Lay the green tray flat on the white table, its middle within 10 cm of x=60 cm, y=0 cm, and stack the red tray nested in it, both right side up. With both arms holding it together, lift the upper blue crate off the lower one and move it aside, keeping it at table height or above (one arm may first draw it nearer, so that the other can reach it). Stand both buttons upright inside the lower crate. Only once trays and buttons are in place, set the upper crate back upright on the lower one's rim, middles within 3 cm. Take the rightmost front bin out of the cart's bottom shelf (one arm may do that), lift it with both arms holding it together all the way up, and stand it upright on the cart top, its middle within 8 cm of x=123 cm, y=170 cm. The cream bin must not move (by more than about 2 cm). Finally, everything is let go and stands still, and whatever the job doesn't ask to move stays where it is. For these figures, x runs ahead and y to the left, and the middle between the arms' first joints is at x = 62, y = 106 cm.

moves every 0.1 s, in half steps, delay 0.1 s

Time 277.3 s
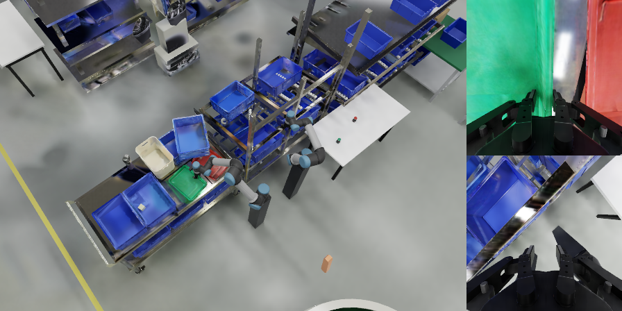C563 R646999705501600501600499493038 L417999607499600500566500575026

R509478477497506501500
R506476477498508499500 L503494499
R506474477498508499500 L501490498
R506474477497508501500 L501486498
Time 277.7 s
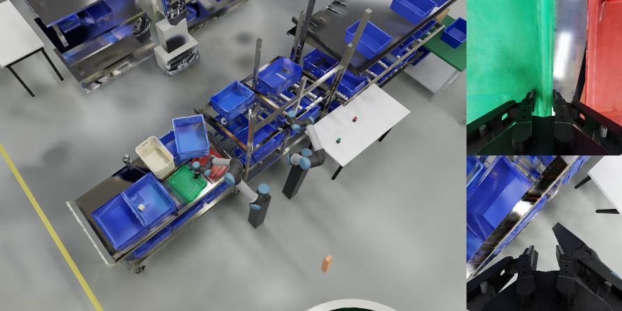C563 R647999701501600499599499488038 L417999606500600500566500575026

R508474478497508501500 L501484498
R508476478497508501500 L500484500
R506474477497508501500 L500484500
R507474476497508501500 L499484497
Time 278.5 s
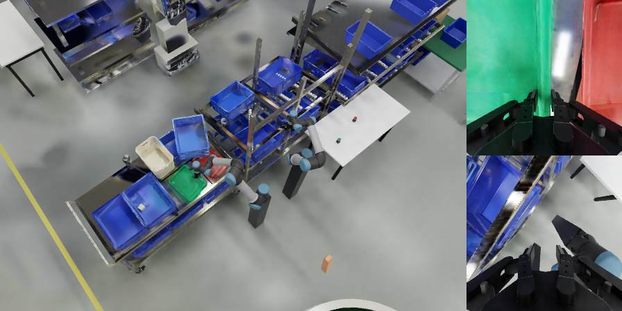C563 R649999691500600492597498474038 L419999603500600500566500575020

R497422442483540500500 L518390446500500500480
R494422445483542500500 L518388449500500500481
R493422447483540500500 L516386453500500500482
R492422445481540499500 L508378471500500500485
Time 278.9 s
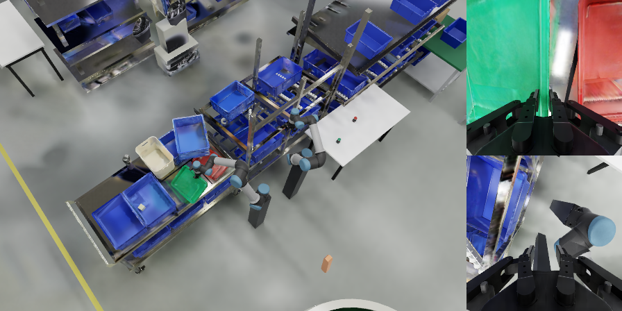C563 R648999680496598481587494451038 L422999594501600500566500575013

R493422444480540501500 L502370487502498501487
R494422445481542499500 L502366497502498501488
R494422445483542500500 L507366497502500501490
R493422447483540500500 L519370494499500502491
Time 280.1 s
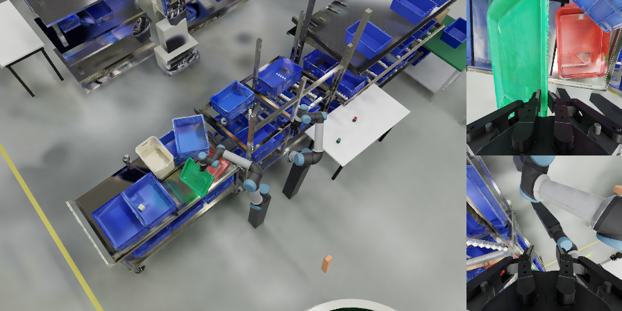C563 R645999653475588460536470412038 L439999588501600500566500575010

L499492502
L499492502
L500492500
L500494500
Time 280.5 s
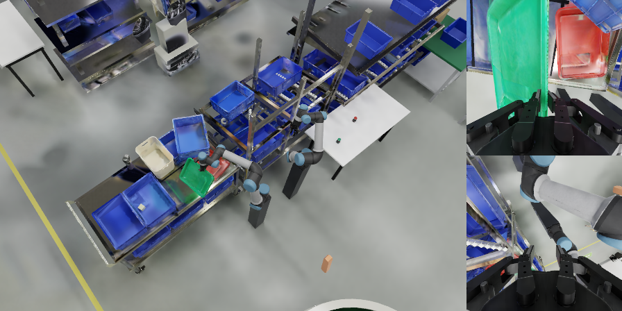C563 R645999653475588460537471412038 L439999588500600500566500575010

L500496500
hold
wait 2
L511494505498504499491
L542482517496512499491
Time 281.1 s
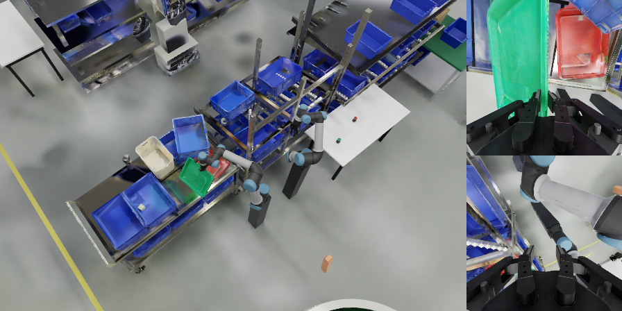C563 R645999653475588460537471412038 L439999588500600500566500575010

L590464531491526499491
L639450538488540499491
L679444534484552499491
L706444516481562499491
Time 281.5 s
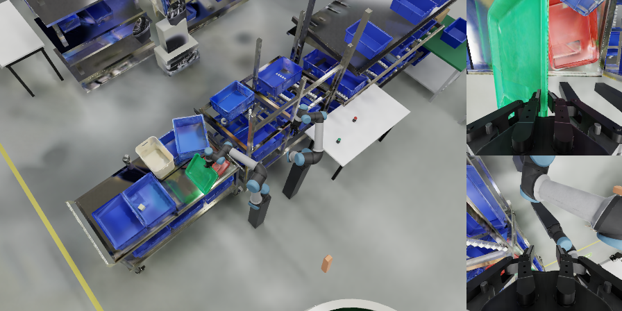C563 R645999653475588460537471412038 L461999594500600493581504558010

L720450492478570500491
L720464460476576500491
L704482430474580502491
L678502404473582503491
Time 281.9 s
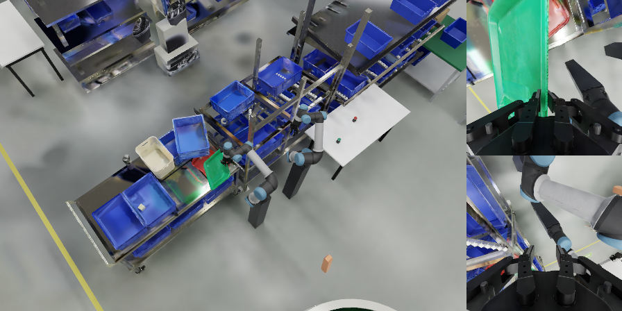C563 R645999653475588460537471412038 L501999589493598479598510514010

L645520389473584503491
L608536383475580505491
L570550385477576506491
L537558397478570507491
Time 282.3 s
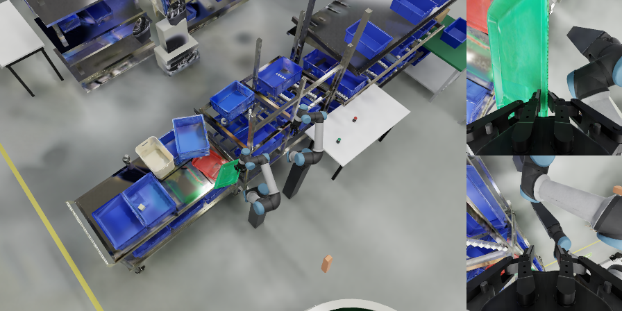C563 R645999653475588460537471412038 L524999568477593472592511462010

L514560417480562508491
L500556437484552506491
L494544457488538504491
L494530474492524502491
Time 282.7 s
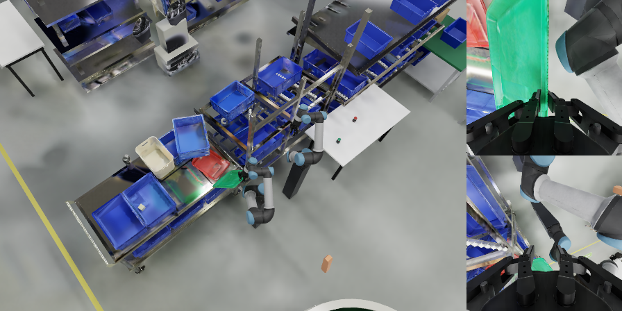C563 R645999653475588460537471412038 L525999555464589473573509432010

L497514491496510502491
L498506499
hold
hold
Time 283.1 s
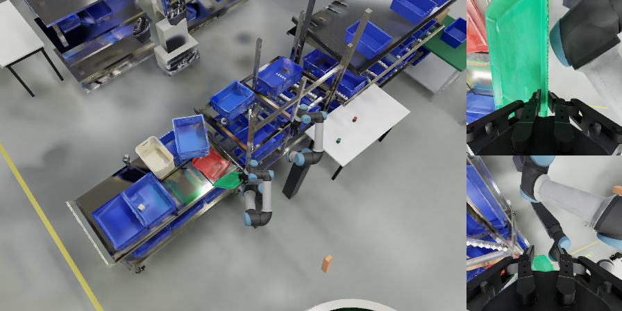C563 R645999653475588460537471412038 L524999554462589474570509429010

hold
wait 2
L507496507499500497491
L524484531500502490491
L551464567499504477491
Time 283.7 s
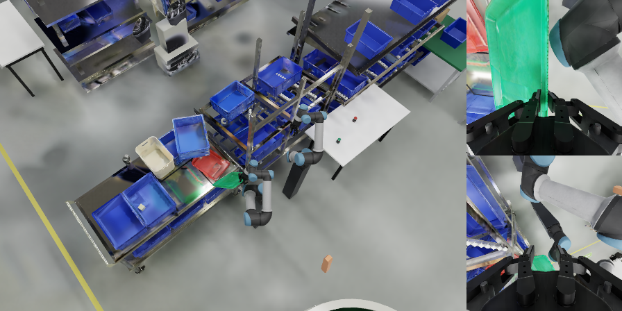C563 R645999653475588460537471412038 L526999556463589473570507428010

L582446606499508466491
L614430637499510456491
L648418663499514448491
L675410679497514444491
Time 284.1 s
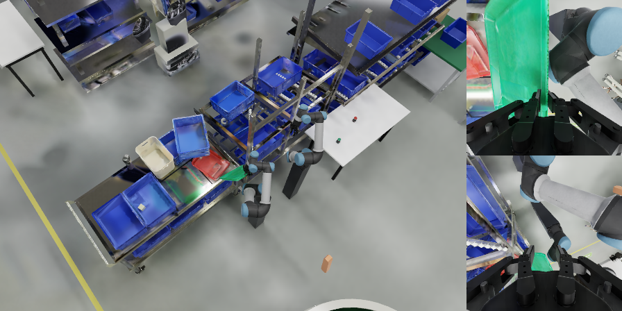C563 R645999653475588460537471412038 L545999578486596474565489425010

L701408688495516441491
L720410689492516441491
L729416678489516442491
L728424663489514446491
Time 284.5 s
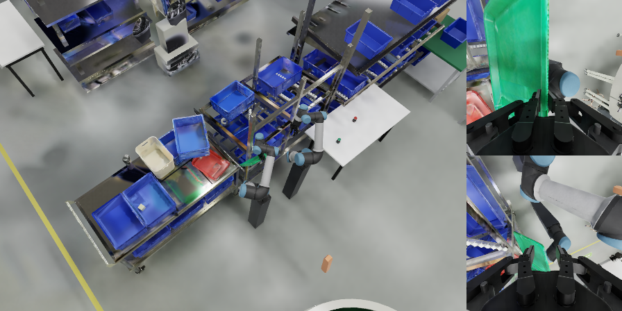C563 R645999653475588460537471412038 L583999612519593469548464420010

L713436638490514452491
L686450611492512458491
L646462581493510468491
L592476549495506479491
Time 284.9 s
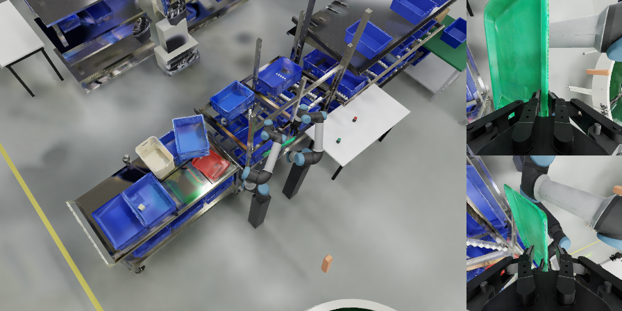C563 R645999653475588460537471412038 L618999634541583462530448420010

L541488521497502491491
L509496504
hold
hold
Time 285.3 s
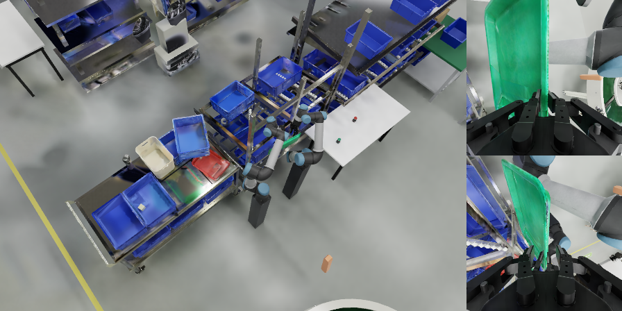C563 R645999653475588460537471412038 L623999637544581460527446420010

hold
R496516492
R484554477503500502500
R474588460
R476584461
R487546476
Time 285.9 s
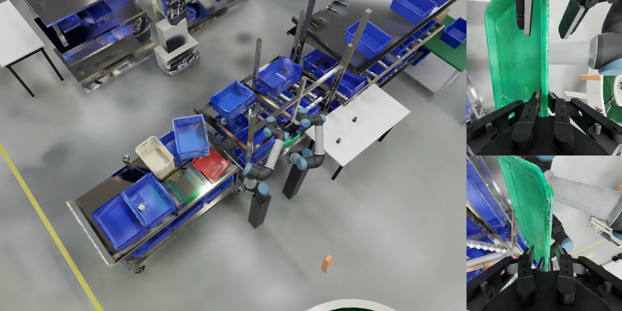C563 R641999648474589461537472411038 L623999637544581460527446420010

R497512493
hold
hold
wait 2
R501502498502500501462
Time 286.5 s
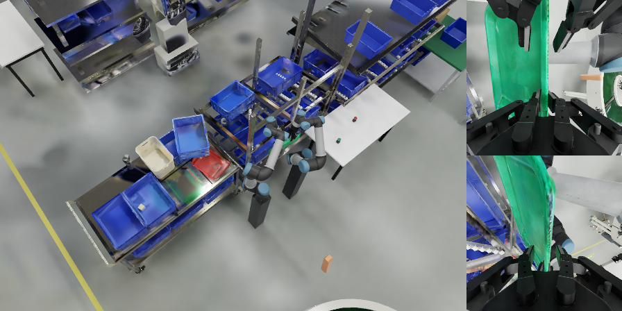C563 R641999647474589461537472411038 L623999637544581460527446420010

R501502498502500501462
R500500500502500501462
R499500502500500500477
R499500502500500500490
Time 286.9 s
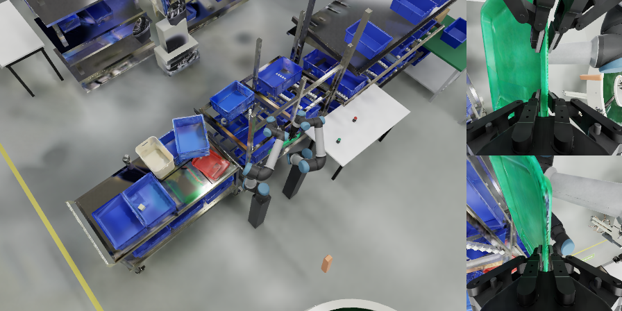C563 R641999647474589462537473411010 L623999637544581460527446420010

R500500500500500500491
R500500500500500500491
hold
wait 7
L502500501500500500530
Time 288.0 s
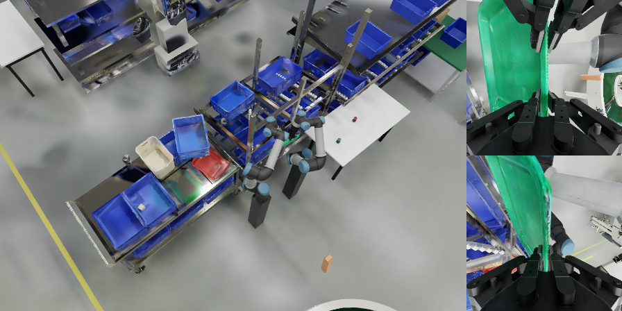C563 R641999647474589462537473411010 L623999637544581460527446420010

L502500501500500500530
L500498500500500500537
L499498502500500500527
L486478513500500500516
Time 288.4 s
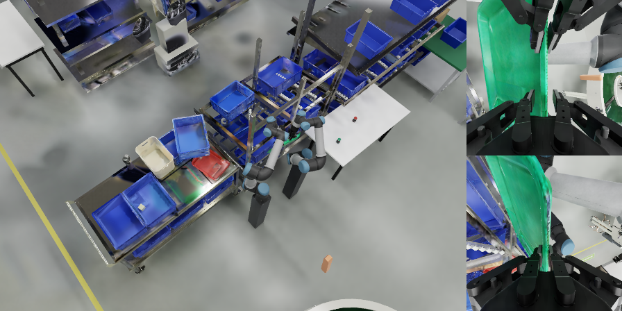C563 R641999647474589462537473411010 L623999637544581460527446420043

L477458523
L461432536
L453422543
L466446532
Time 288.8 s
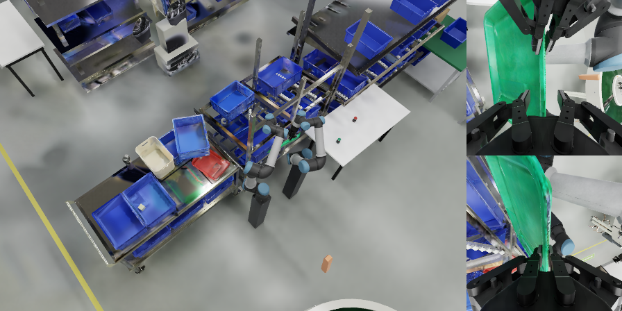C563 R641999647474589462537473411010 L618999642544580460526446420047

L484482516
L499504502
L497504501
L497504501
L497504501
hold
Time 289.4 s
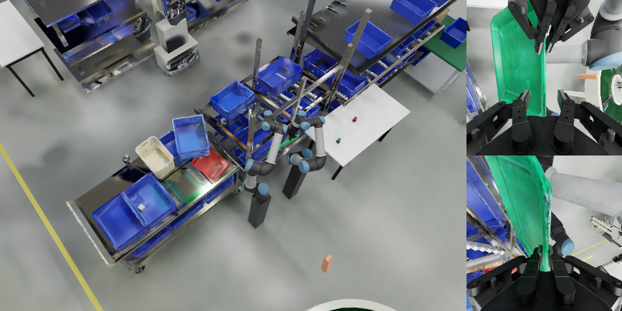C563 R641999647474589462537473411009 L616999644544580460527446420047

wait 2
R503504517502502497491
R518514561507506490491
R543526620513514482491
R579536674518522471491
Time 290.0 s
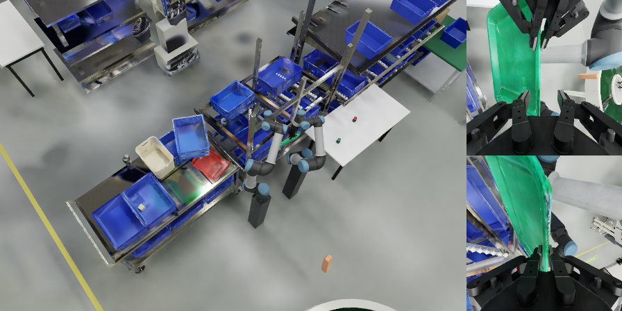C563 R644999657477591466533475409009 L616999644544581460527446420047

R621542705519530462491
R664542713517534454491
R703540699514538451491
R726532669510538451491
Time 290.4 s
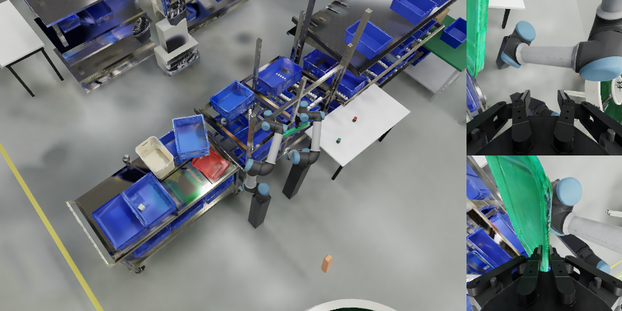C563 R671999694498598480507481402009 L616999644544581460527446420047

R732526629505536455491
R716518589500532458491
R674512550498526467491
R612506524498518479491
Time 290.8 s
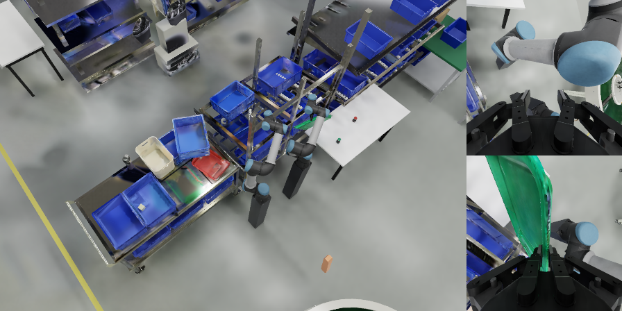C563 R710999714520596480481484403009 L616999644544581460527446420047

R550502508498508492491
R513500502
hold
hold
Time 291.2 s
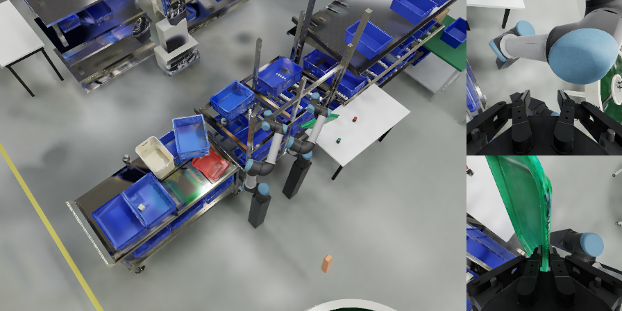C563 R716999715523595479478484404009 L616999644544581460527446420047

hold
R508506510502502501491
R523524538502504508491
R551552577505506518491
R584584614509508528491
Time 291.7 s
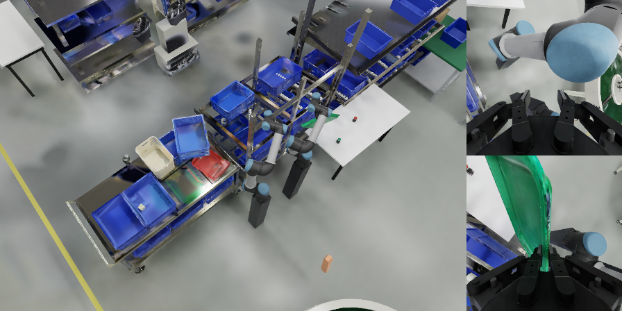C563 R720999721518596480476484404009 L616999644544581460527446420047

R620614639515510535491
R657642650520512541491
R694670644528514544491
R728692624536516542491
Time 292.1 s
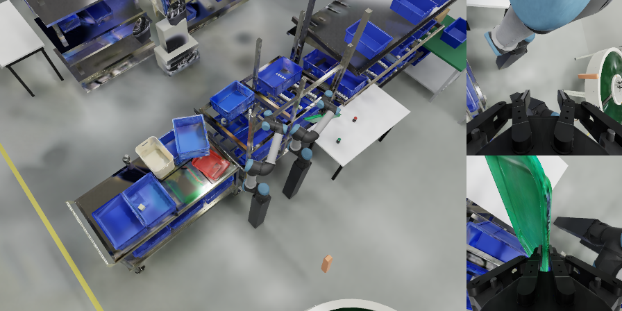C563 R747999747493599492473490404009 L616999644544581460527446420047

R652628569526512525491
R662636547530512523491
R694660529538516522491
R671644521534514518491
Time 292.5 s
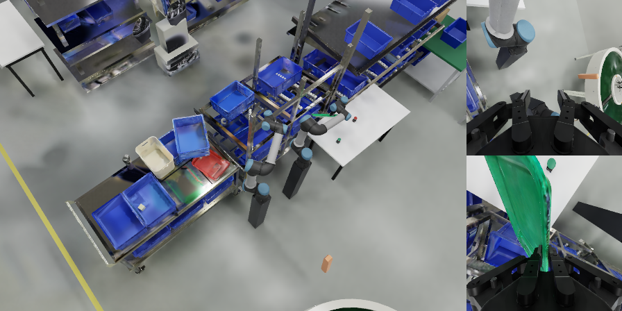C563 R782999760475596515465506407009 L616999644544581460527446420047

R664640495537514513491
R677656469542516510491
R655638469536514508491
R634626454534514504491
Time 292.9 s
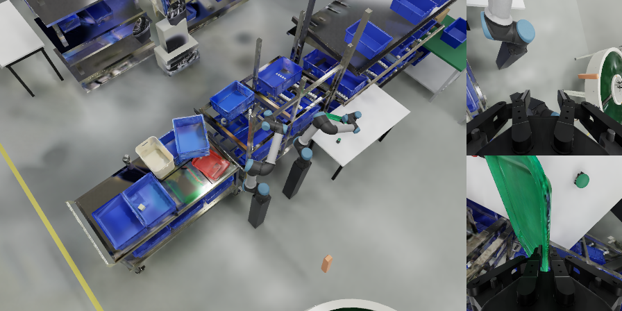C563 R813999756472587541455525415009 L616999644544581460527446420047

R634628437539514500491
R660662409547520499491
R621630413538518495491
R582598428528516495491
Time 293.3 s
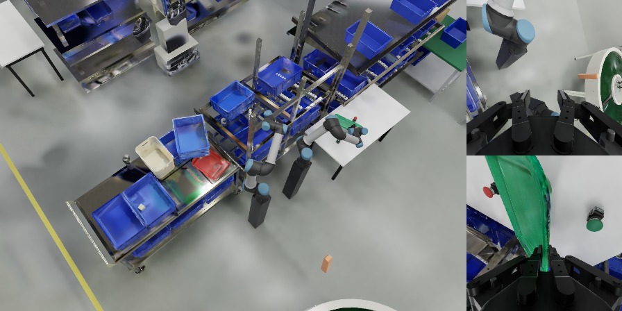C563 R837999743478575563447545428009 L616999644544581460527446420047

R547560453518510495491
R518526478508504498491
R503508495
hold
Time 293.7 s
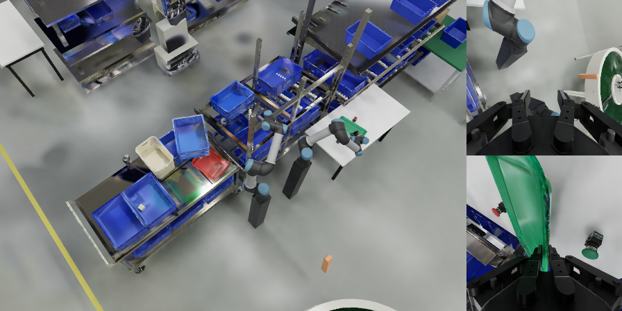C563 R843999737482570569445551434009 L616999644544581460527446420047

hold
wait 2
R501512498
R499524497
R499532497
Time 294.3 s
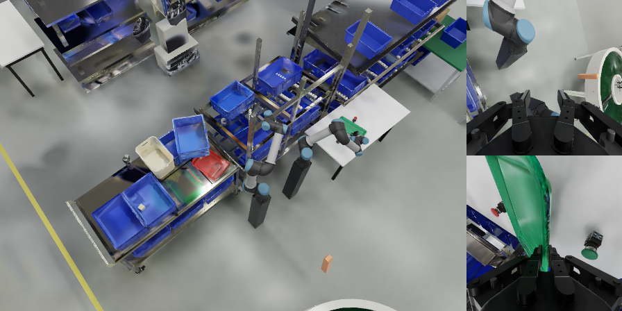C563 R843999737482570569445551434009 L616999644544581460527446420047

R498532499
R498534499
R498534499
R498534496
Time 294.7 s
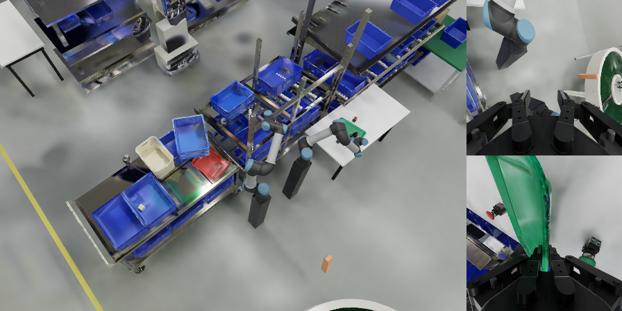C563 R843999737482570569445551434009 L616999644544581460527446420047

R498532496498500499491
R496530495
R493530493
R490532490
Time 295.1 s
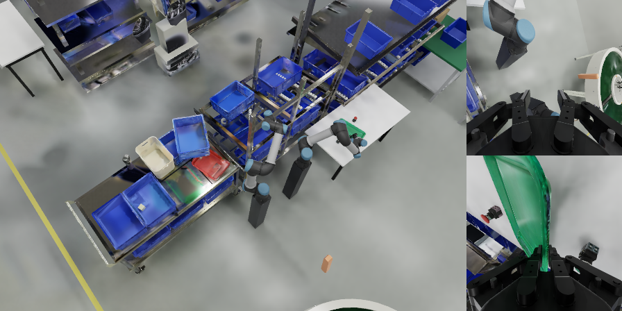C563 R843999736483570569446552434010 L616999644544581460527446420047

R490534490
R490536490
R490536490
R490536490
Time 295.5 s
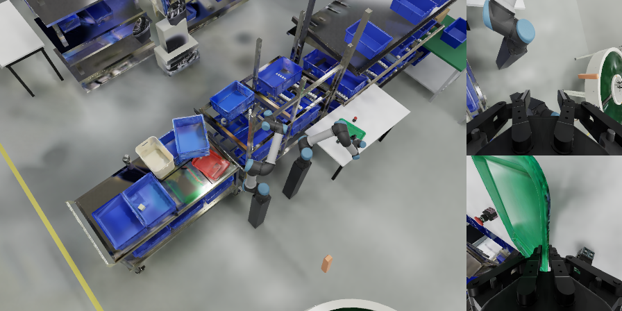C563 R841999735483570569446552434010 L616999644544581460527446420047

R490534490
R490534490
R491534489
R491534489
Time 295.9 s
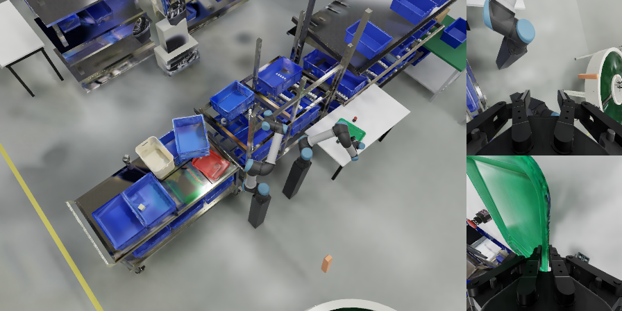C563 R840999733483570569446552434011 L616999644544581460527446420047

R489534488
R488534489
R488536489
R491526492
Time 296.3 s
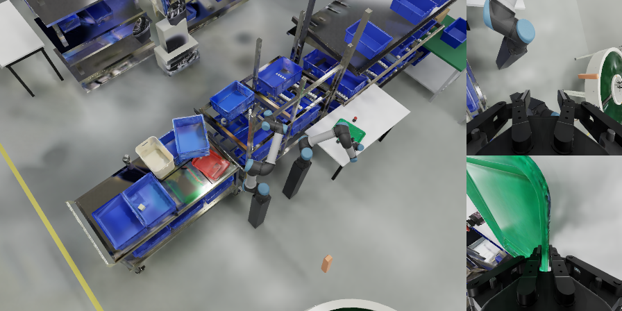C563 R839999732483570569446552434011 L616999644544581460527446420047

R495516494
R497508498
R498506496500500500519
R498502496500500500519
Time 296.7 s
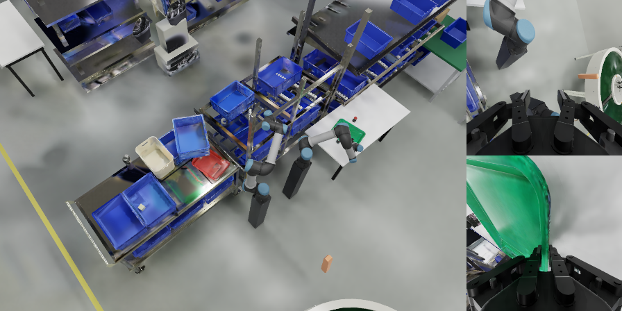C563 R838999731483570569446552434011 L616999644544581460527446420047

R498496492500500500519
R500492490499500502513
R505476475500500500506
R509462462500500500505
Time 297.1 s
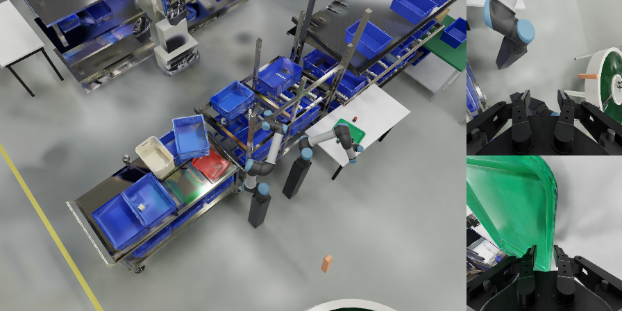C563 R838999729482570569446551434030 L616999644544581460527446420047

R512438455500500500508
R510424458
R510400461
R508384464
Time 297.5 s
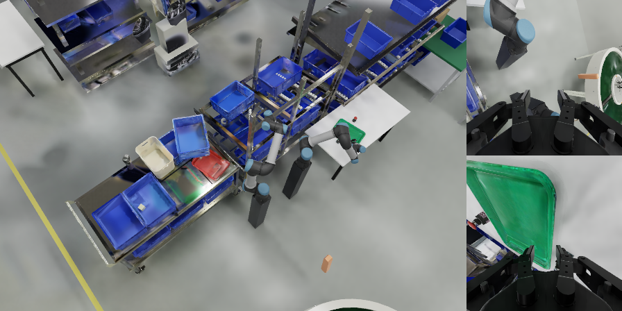C563 R841999722482570569445551434038 L616999644544581460527446420047

R508374464
R508372464
R506420477
R502464490
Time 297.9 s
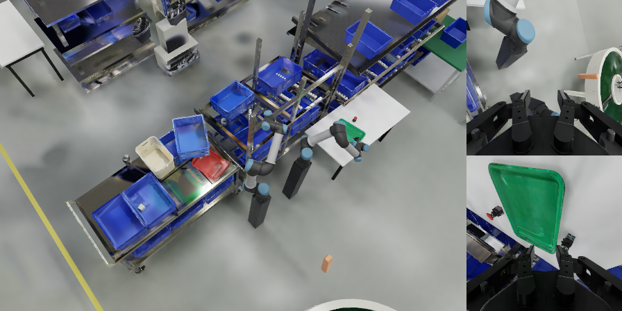C563 R842999716482570569445551434038 L616999644544581460527446420047

hold
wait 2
L488504492506506502500
L458516469520518506500
L415532436540536513500
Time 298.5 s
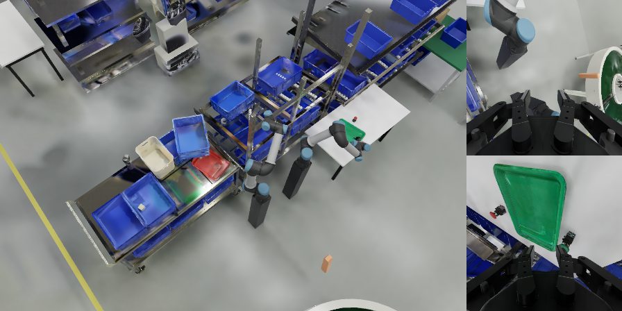C563 R842999716482570569446551434038 L613999642541583462524450417047

L375548411557552520500
L349562402564562527500
L336572406565566533500
L337576419561564538500
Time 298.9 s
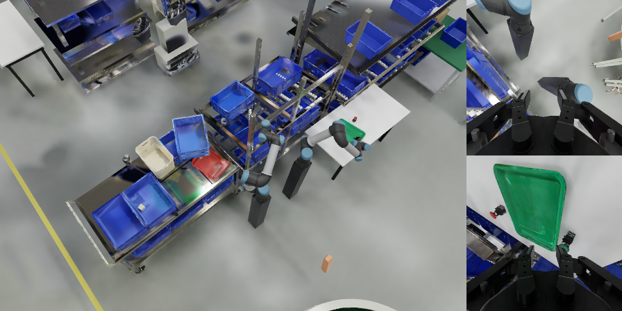C563 R842999715482570569446551434038 L588999626517597485496486401047

L353572435551556538500
L382558452540542533500
L426536470524526522500
L467514487512512511500
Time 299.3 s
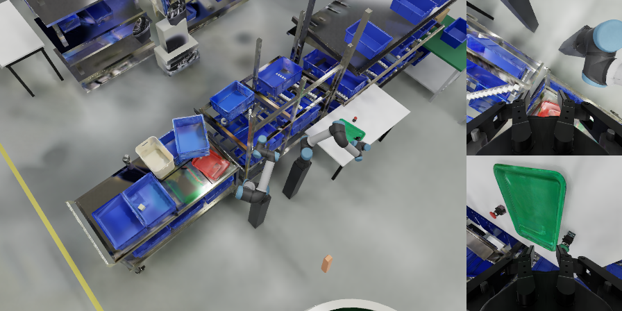C563 R842999715482570569446551434038 L565999616495599511467509406047

L494502498
hold
hold
hold
